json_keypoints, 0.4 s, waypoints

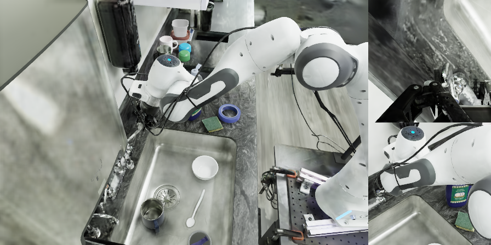R 769 -133 251, 37 2 -93, -73 63 -27, 44. Camera 474 472 992, 13 -65 -74, -98 -19 0
{"arm": {"points": [725.2, -135.0, 362.5, 792.4, -152.7, 259.7, 746.2, -112.6, 242.3]}}

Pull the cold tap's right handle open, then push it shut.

{"arm": {"points": [736.2, -135.0, 353.5, 803.6, -154.8, 251.1, 758.1, -113.9, 233.1]}}
